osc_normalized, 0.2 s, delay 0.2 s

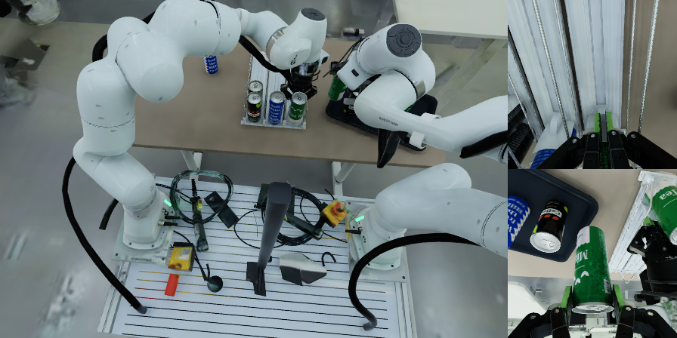R 397 -224 217, 56 6 -83, -11 99 -1, 53. L 388 -91 52, -8 0 -100, 0 -100 0, 10. Camera -305 16 907, 43 3 -90, 8 -100 1

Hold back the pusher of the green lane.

[-0.001, 0.032, 0.001, 0.000, 0.000, 0.000, 0.70, 0.145, 0.002, 0.000, 0.000, 0.000, 0.000, 1.00]
